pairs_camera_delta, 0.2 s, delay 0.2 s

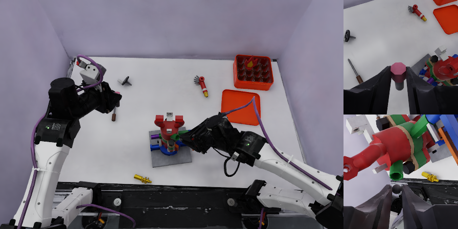R 47 83 827, -54 -13 83, 46 78 42, 13. L -185 -66 770, 54 -51 67, 84 36 -39, 20. Camera 965, 0 -51 -86

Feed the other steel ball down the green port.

R: position x=-3 y=-3 z=+2 rotation rx=+0.3 ry=-0.6 rz=+0.1 grip=-13 | L: position x=+0 y=+0 z=+0 rotation rx=+0.1 ry=-0.1 rz=-0.1 grip=-20
